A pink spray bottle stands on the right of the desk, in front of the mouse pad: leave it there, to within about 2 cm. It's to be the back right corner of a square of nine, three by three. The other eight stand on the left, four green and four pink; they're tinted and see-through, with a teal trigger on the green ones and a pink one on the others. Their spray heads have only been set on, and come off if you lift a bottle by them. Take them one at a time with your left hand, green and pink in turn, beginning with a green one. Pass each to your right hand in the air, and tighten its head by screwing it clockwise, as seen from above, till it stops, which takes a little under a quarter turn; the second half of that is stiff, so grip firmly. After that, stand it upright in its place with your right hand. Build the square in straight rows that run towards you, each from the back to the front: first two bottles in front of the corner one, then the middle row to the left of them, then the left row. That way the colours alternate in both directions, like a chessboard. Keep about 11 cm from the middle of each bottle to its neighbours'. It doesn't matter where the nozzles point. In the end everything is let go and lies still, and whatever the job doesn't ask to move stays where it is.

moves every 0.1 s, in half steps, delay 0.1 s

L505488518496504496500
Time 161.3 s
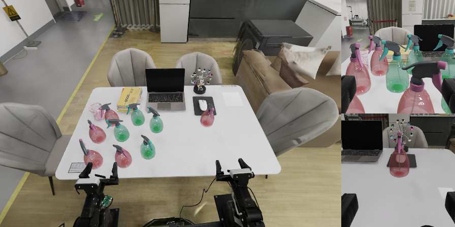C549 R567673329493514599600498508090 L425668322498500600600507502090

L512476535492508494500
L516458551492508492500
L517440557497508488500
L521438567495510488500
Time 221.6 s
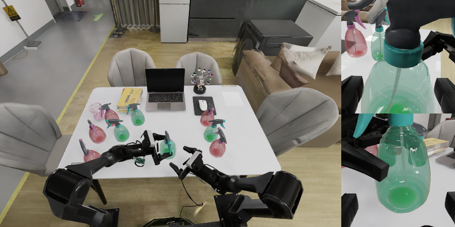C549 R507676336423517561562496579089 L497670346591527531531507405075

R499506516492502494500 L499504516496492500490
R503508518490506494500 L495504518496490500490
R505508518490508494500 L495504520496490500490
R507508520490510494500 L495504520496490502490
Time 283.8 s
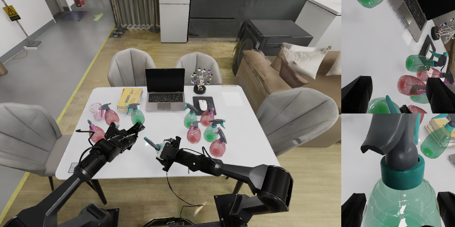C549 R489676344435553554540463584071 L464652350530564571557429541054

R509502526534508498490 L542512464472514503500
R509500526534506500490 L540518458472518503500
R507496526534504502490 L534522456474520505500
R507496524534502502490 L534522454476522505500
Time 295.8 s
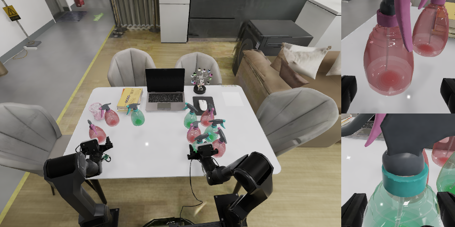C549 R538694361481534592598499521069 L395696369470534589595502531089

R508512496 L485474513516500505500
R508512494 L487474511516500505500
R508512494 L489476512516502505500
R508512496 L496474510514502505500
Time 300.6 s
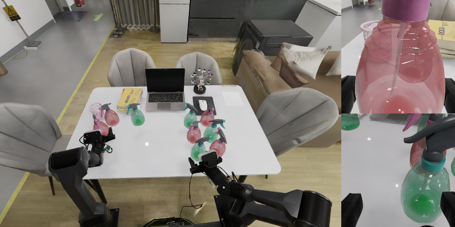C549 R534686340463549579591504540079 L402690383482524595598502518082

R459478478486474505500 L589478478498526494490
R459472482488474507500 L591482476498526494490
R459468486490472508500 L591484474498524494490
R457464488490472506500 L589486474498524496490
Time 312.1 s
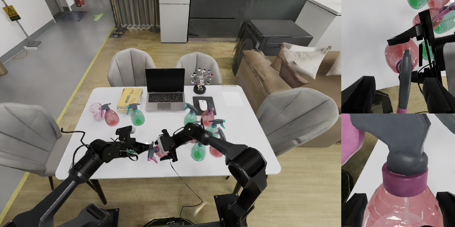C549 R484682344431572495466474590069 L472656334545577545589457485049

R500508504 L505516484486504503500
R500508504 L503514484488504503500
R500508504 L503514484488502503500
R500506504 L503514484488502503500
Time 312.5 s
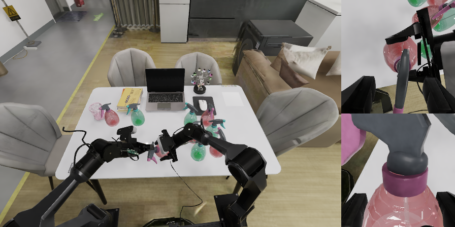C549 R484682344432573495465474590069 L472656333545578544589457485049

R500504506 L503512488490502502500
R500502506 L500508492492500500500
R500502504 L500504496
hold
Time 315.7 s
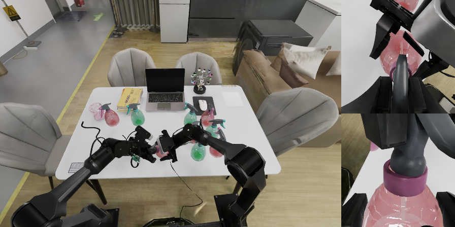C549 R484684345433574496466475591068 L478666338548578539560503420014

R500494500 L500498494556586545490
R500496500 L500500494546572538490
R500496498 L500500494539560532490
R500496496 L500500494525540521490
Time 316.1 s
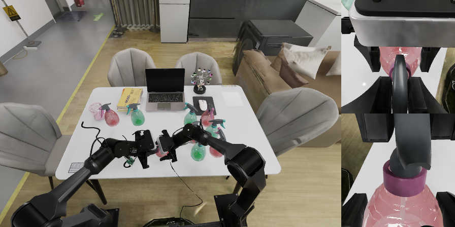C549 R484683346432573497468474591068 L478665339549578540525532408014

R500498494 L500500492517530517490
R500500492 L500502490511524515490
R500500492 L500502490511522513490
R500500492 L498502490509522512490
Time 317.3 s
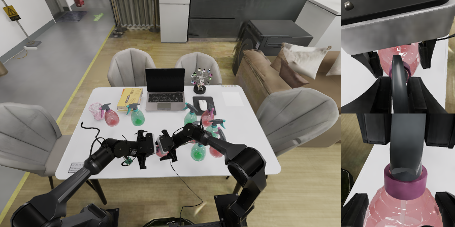C549 R484683345432573495466474591066 L478665338550577539510540409014

R500502504
R502502506
R502502506 L498502502496494498490
R502502506 L500502502496494498490
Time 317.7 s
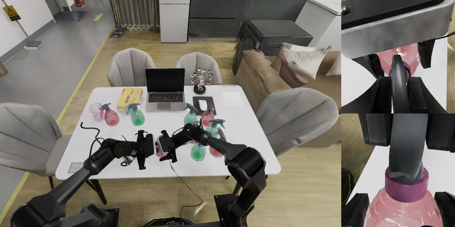C549 R484683344432573495465474590065 L478665338549578539508541409014

R502500506 L500502500496494498525
R502500506 L498502500496494498525
R500500506 L500500502496494496518
R500500506 L504492510496488490500
R500500506 L503490512498488490500
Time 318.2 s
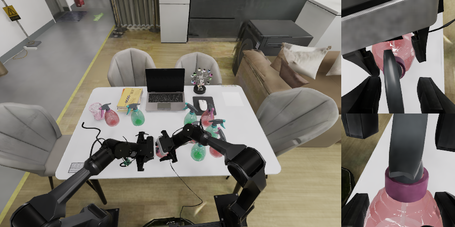C549 R484683344432573494464474590065 L477667336547580537502541409037

R500500506 L504490510498488490500
R500500506 L504490510500492492500
R500500506 L496482502500496494500
L486472493
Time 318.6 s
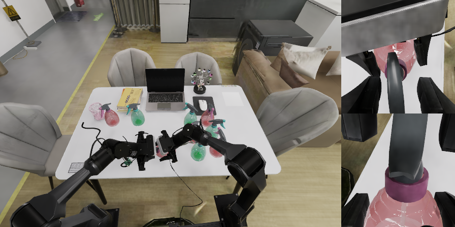C549 R484683344432573495465474590065 L478666337548579538508539408037

L473452481
L463434468
L473448475
R501500524500516502490 L477462483502500502513
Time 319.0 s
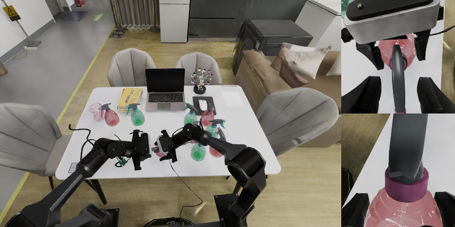C549 R484683344432573495465474590065 L473658334549578539510540409037

R500502546502532504490 L478470491502498502513
R501502564502544508490 L478480507504490500507
R503504570502550510490 L477488521506484498500
R505506568500550510490 L480502539506478494512
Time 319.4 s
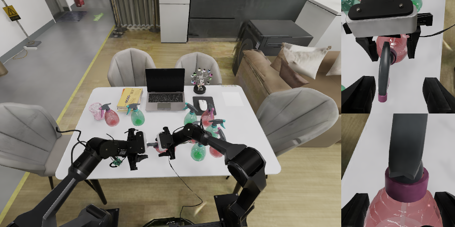C549 R484682353430571510484471594065 L471655334548577542514540410049

R507506568502550510490 L484510551508474492512
R509504568502550510490 L485520561510470492521
R511504569504550510490 L485528567510468490515
R513502567504550510490 L485536571510468490522
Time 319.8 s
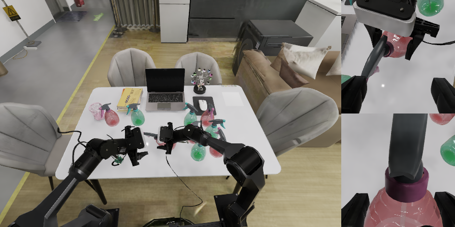C549 R485683365432567530513470595065 L469656342545572553531544415074

R513500565506548510490 L485536573510470490515
R513496563508548510490 L483534573510470490508
R513494561508548510490 L481532573512470491500
R513492561510548510490 L481532573513470489500
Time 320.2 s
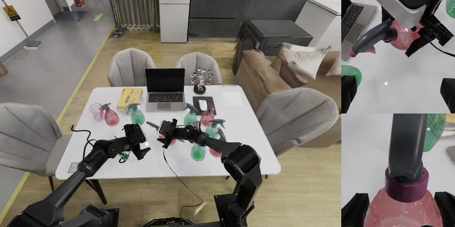C549 R487684376439562549541471587065 L467662352540567563548543424089

R515490561512546511490 L481532573515470489500
R517484563514546511490 L479530573517472487500
R517476563517546513490 L479528573519472487500
R517470563519546515490 L477526571519474485500
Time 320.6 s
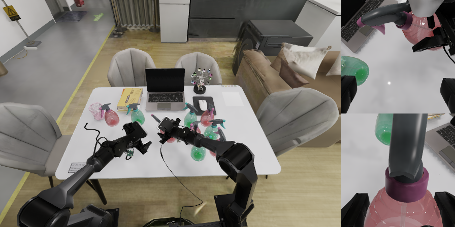C549 R490686385452559565565474571065 L464669363534561572563542435089

R517466561521544513490 L477524569519474483500
R517462561526542511490 L475522567521474483500
R519458559526544511490 L473522565521476481500
R521458557527544513490 L475518561523480483500
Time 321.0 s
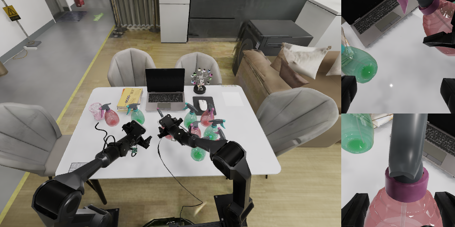C549 R493687394466552578583477551065 L460677373526553580578537450089

R524454555527544513490 L477514559525482481500
R524454551527544513490 L477512557525484481500
R524450549529544513490 L477508557525484479500
R526450545529542513490 L478506553527486479500
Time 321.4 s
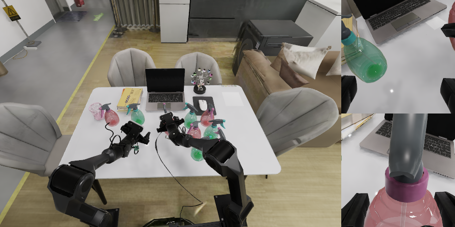C549 R497688402484546588595483525065 L456684382520546587588530464089

R528448543531542513490 L480504553527488479500
R530448541532542511490 L480500551529490479500
R532448542534542512490 L480496549529490479500
R532470538534538510490 L482490549531492477500
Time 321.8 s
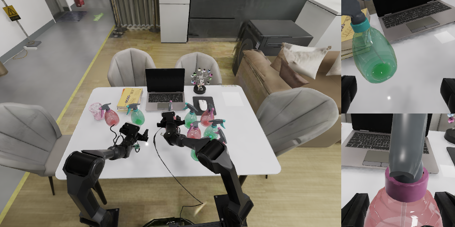C549 R502690408504539592600492499065 L450692389515538591595521476089

R527484531534530506490 L484482547531494479500
R517480523530520501490 L492468540531498485500
R505470516528508495490 L494464538531500485500
R496474510522498491490 L496462538531502485500
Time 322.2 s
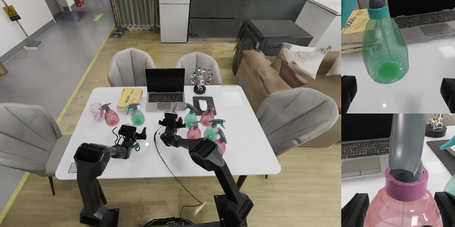C549 R506695411518533593598501481065 L446698394511530595598512485089

R494480508519494489490 L496462536529502487500
R492480506517494487490 L503456528526504491500
R492482504515492487490 L505452524526506493500
R492484504513492487490 L505450524526506495500
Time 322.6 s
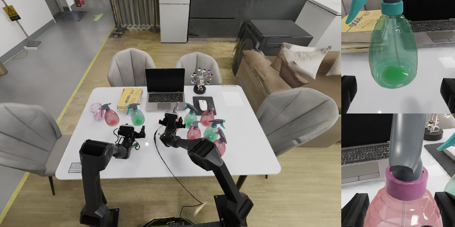C549 R507695411519530593598502480065 L444700398509525596599505489089

R492486504511492486490 L505452524526506495500
R492488504511492486490 L505452522524506495500
R492490504511492486490 L507450522524506493500
R492492504511492486490 L507448522524506493500
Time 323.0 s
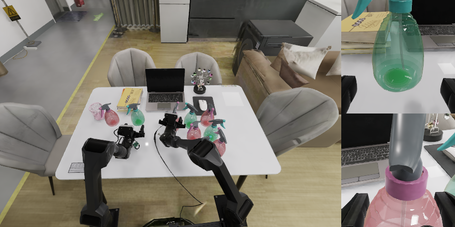C549 R507695412519529594598502480065 L442702400509522597600502491089

R492492504511492486490 L509446520524506497500
R492492502509492486490 L511444515522506499500
R492492502509490486490 L514442511522508501500
R492492502509490488490 L514440511520508501500
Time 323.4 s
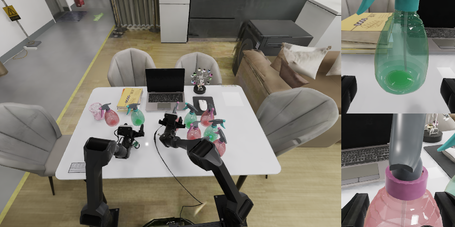C549 R506695412519529594598502479065 L441703401508520598600499491089

R492492502509492488490 L514440511520508503500
R494494502507492488490 L516442509520508503500
R494492502507492488490 L514448507518506503500
R494492502506492490490 L508458504512504503500
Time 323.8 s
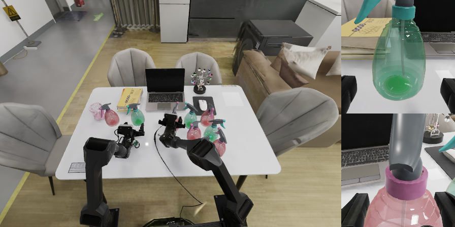C549 R506695412518527594598500481065 L442699402511515598599500489089

R496494500506494490490 L504474504508502502500
R498494500504496494490 L502488502
R500494500
R500494500
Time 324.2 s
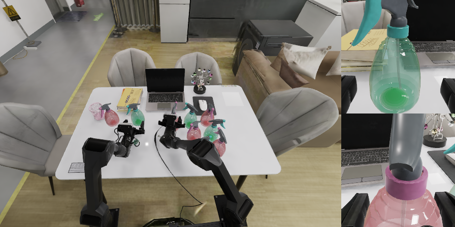C549 R505695412516525595599497484065 L443696403512511599599501488089

R502494500
R502494500
R502494500
R502494500
R502496500
R502496500
R502496500
R502496500500502500516 L499514526502500500500
R502496500500502500516 L500528552504500500500
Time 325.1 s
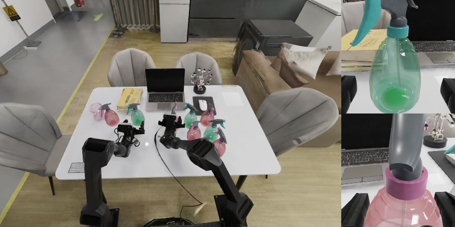C549 R505695412516525595599497484067 L443695404512510599599501488089

R500496500500502500512 L499538562504500502500
R498486502 L503544560502500502500
R496478504 L505544558502500502500
R494476498 L506538548
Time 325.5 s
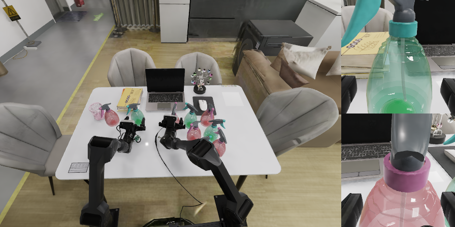C549 R506697411517527595598496483079 L443700414511506599599502489089

R492472492 L504532536
R489464471 L503522520498500500500
R488460453 L501516512
R485456435 L502510506
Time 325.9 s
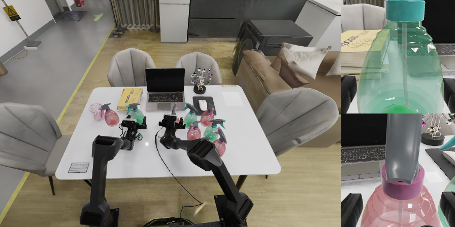C549 R506694409518526595598497483079 L444703419511505599599502489089

R483456429 L502508504
R489460437 L502506502
R492468450 L502506502
R495480470 L502508502
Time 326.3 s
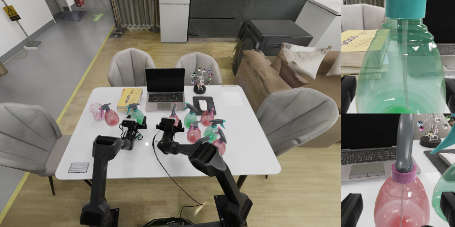C549 R502687398516526595599498484079 L444704419511505599599502489089

R499490484 L502508502
R502496494 L502506500498502500476
R500498496 L502504500498500500476
R500498496 L500502500500500500483
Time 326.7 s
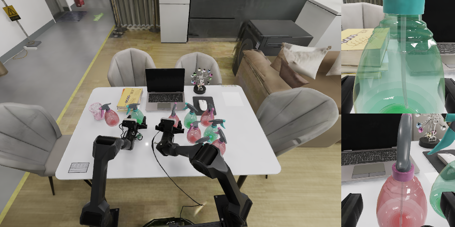C549 R503686397517526595599498483079 L444704420511506599599502489082

R500498496 L500502500500500500484
L500502500500500500484
hold
L500484498
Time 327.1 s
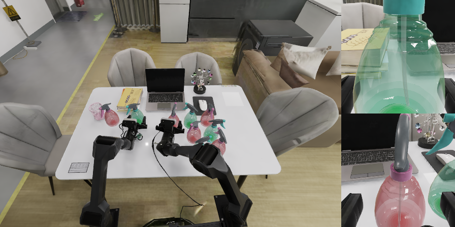C549 R503686397518525595598497482079 L444704420511506599599502489082

L500466498
R501468528496484500500 L506444494500504500490
R503436558490470500500 L512426491500506500490
R505422564486458501500 L529420479502512500490
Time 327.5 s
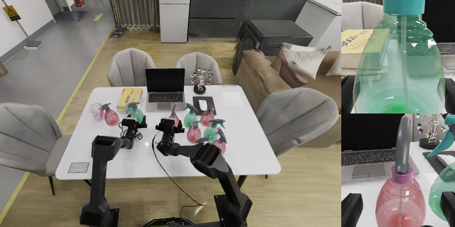C549 R503683399512528595599497489079 L445699420512507599599503487082

R507424558486454505500 L541426470502518498490
R499438532486452509500 L554436460502522496490
R491452512484450509500 L564442453500526496490
R488476499486464505500 L552460464500520496490
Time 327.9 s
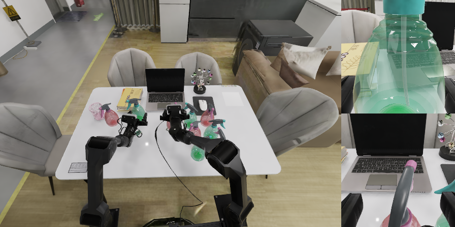C549 R505671406489534593599501512079 L450689415522507597598503478082

R487484485486464505500 L552462462500520496490
R487486475486460507500 L556460457500522496490
R487490477486466507500 L546466462500518496490
R485482475488462507500 L552462458500522496490
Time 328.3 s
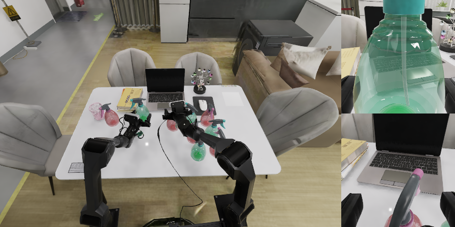C549 R505667404472539588595502530079 L459683410533506594594502467082

R481478469488458507500 L556462455500524496490
R482474461490450508500 L560460447498526494490
R480470457490448508500 L565460445500526494490
R480470453494446508511 L563464445498526496490
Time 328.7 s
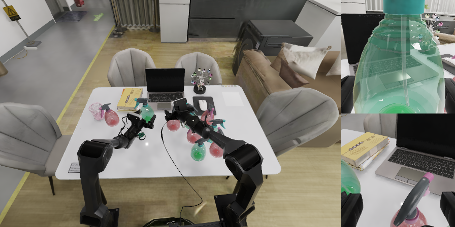C549 R504662400454543578586502551079 L467677403546505589589501454082

R478468449493446512511 L561466445498524496490
R478466445493446514506 L559468445498524496490
R479464439493446516500 L557470445498524496490
R479462435495444516500 L553472444496522496490
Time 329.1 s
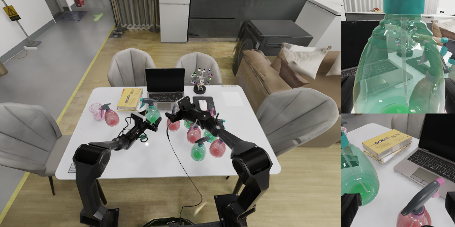C549 R504658393436543564571500571089 L477671395558504581581502442082

R479460433497444516500 L551474446496522496490
R480468451495458518500 L534484464496514496490
R480464453497462520500 L530488467494512496490
R482460457499464520500 L525490469494510496490
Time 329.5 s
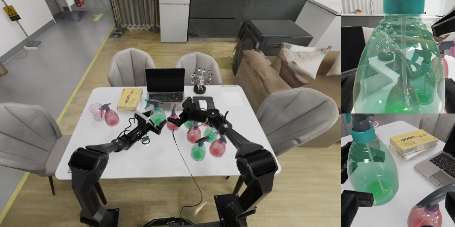C549 R505656386425544549554498584089 L484666388567504574574502433082

R482456457499464522500 L525490469494510496490
R480458465495470522500 L519496479494506496490
R479460469495474524500 L515500483494504496490
R481460471495476524500 L511502484494504496490
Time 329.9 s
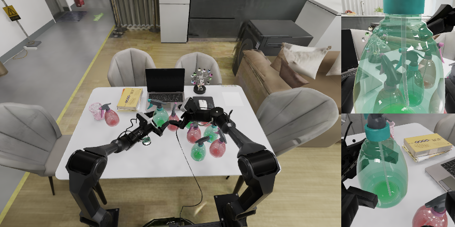C549 R505654382419543540542495590089 L488663384571503570570502429082

R483460471495476524500 L511502484494504496490
R483460471495478526500 L511500486494504496490
R481458471493478526500 L511500486494504496490
R481458473493478526500 L511500486492502494490
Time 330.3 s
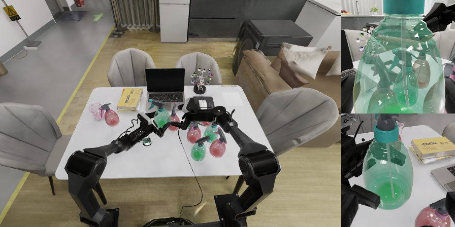C549 R505653379416542535535493593089 L490662382573503568568502427082

R481458473493478526500 L511500486492502494490
R481462477493482526500 L506502490494500496490
R481466483491486526500 L502506496494500496490
R481466487489490526500 L498510500492498496490
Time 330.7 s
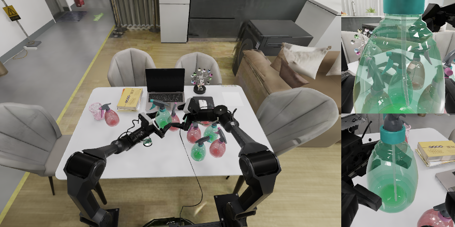C549 R506652378415542531530491595089 L491661380575503566566502425082

R481466487489490526500 L498510500492498496490
R481466487489490526500 L496510502492496496490
R481466487489490526500 L496508502494496496490
R480468489489492526500 L496508502494496496490
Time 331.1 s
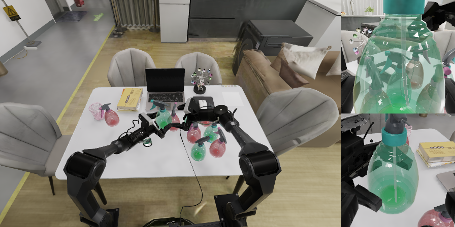C549 R505651377413541529528492596089 L491662380575503566566501425082

R482474493491494522500 L498504502496496498490
R486480495493498518500
R492484498495498512500
R496490500498500508500
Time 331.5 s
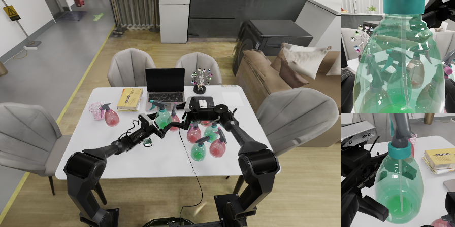C549 R503648376410535526527498596089 L491662380574504567567499426082

R498496498
hold
hold
hold
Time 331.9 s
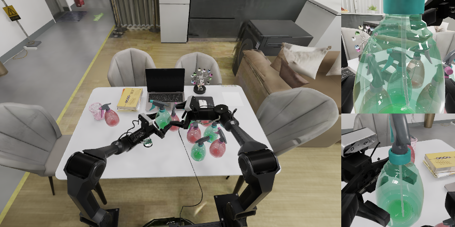C549 R503647376409533526527499596089 L491662380574504567567499426082

hold
R472510507498500496500
R443518515496500496500
R443516517496500496500
R443518517
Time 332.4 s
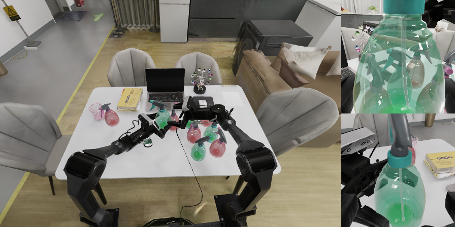C549 R497650377409534524526500597089 L491662380574504567567499426082

R445518518
R453514518
R463510514
R476498509
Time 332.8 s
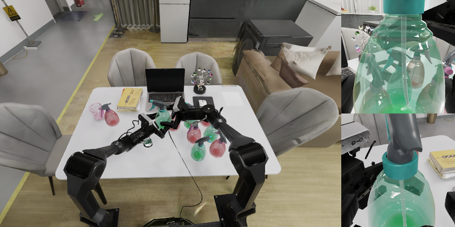C549 R490654380410536523526501597089 L491662380574504567567499426082

R484492505
R492488506
R492488504
R494488504
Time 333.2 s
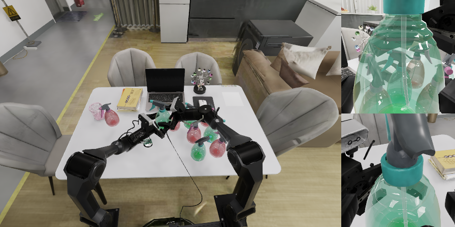C549 R488655380410536524526501597089 L491662380574504567567499426082

R494488502
R496486502
R496486502
R496488502502502500461
R498492500502500500461
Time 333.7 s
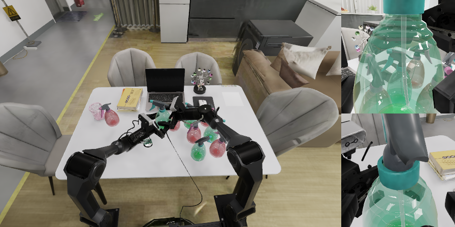C549 R488654381410536525527501596076 L491662380574504567567499426082

R500494500502500500474
R500494500502500500482
R500496500502500500482
R502496500502500500482
R502496500 L502502500500502500514
